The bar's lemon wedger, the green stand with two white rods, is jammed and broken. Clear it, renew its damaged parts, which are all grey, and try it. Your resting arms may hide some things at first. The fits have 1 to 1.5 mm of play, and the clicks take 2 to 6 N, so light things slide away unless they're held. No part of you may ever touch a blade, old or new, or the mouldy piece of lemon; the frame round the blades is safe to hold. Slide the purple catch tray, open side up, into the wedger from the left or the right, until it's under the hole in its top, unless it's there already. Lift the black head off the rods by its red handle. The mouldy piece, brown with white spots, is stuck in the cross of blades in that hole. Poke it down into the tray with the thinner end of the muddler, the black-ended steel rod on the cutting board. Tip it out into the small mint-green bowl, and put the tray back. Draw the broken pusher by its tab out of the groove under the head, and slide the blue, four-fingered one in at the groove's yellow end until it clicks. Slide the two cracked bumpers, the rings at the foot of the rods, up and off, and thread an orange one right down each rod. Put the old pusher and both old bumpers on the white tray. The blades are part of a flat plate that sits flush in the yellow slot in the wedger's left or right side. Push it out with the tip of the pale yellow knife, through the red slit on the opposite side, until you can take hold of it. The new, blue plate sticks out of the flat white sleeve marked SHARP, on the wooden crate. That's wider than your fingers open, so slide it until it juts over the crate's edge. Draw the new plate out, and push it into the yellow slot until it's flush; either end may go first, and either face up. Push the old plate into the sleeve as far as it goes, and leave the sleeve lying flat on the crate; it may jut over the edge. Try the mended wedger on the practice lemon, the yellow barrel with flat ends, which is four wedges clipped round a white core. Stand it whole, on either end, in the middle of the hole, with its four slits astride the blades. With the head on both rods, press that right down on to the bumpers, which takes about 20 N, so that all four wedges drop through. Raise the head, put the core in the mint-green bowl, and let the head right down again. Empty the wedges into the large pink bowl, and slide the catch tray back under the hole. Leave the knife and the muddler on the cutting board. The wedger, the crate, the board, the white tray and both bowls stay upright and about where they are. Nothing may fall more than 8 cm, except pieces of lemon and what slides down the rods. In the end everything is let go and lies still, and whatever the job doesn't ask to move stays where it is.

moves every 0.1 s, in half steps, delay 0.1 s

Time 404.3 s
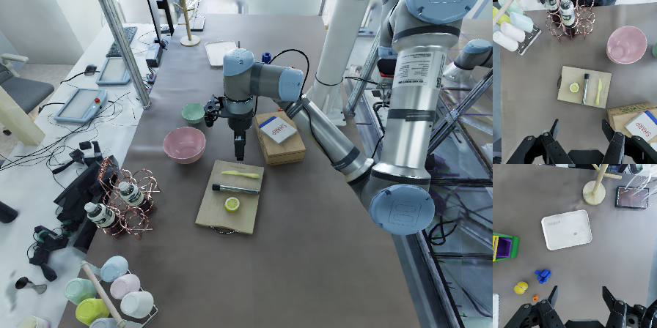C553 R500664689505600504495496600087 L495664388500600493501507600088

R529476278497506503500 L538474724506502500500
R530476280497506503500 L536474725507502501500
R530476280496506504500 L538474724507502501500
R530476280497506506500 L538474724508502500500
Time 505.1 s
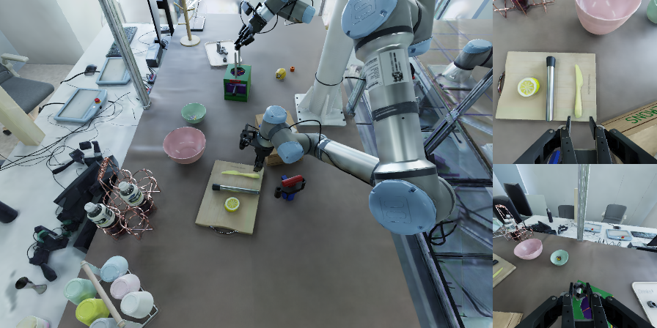C553 R486670561431571483476500597029 L510725413483599502515500599042

R567520622500516497490
R565524658500522497490
R566522682500524497490
R563514699500528497490
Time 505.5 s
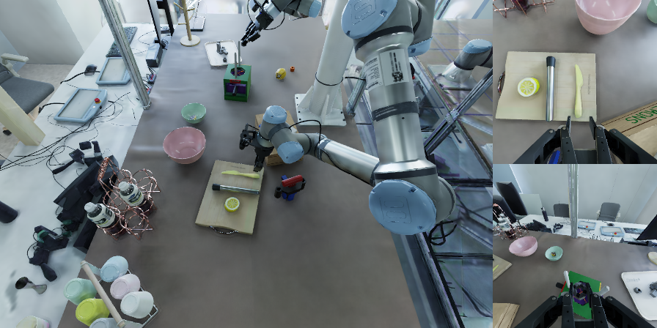C553 R494671574431572487481500598029 L510725413483599502515500599042

R560504704500530500490
R542518697500530500490
R528534686501530501490
R500572663501530501490
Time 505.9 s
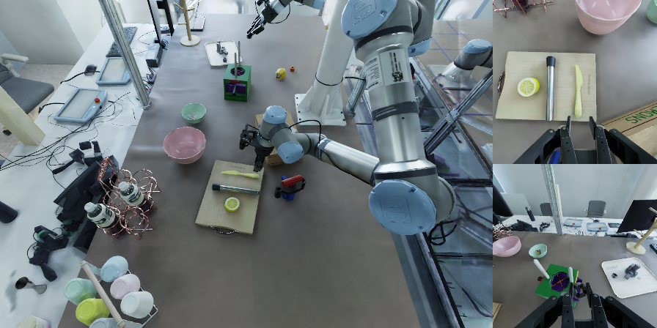C553 R501674598431572496493500600029 L510725413483599502515500599042

R479606644501530501490
R454638624500528503490
R434662610500526503490
R423674607499522501490
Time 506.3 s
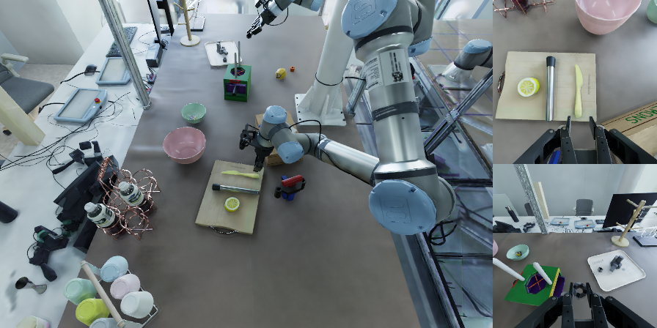C553 R499685616430571504505499600029 L510725413483599502515500599042

R416678608499520501490
R414676618500520500490
R415672628500520500490
R418664636499520501490
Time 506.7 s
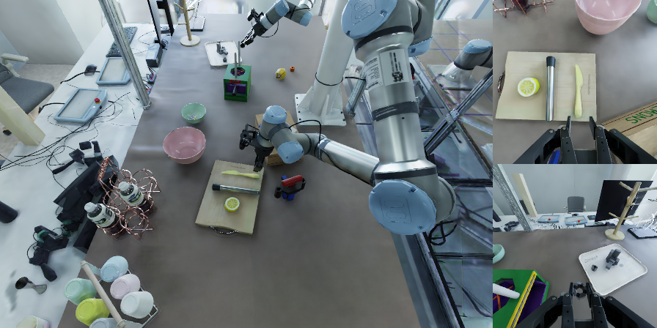C553 R489706628430571511514499599029 L510725413483599502515500599042

R421656645499520501490
R431638644499518501490
R439624638499518501490
R454610613499514501490
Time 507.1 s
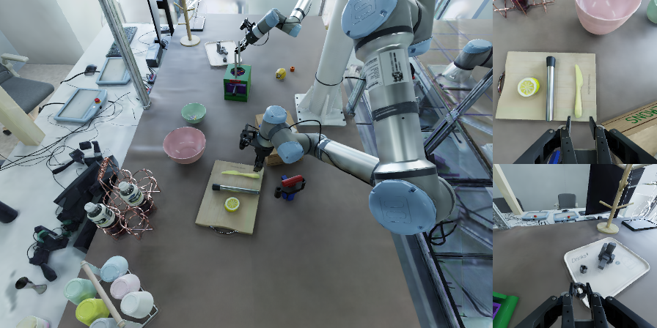C553 R480725645431571516522500598029 L510725413483599502515500599042

R467600589499510501490
R480586556500506500490
R488574534
R494558517
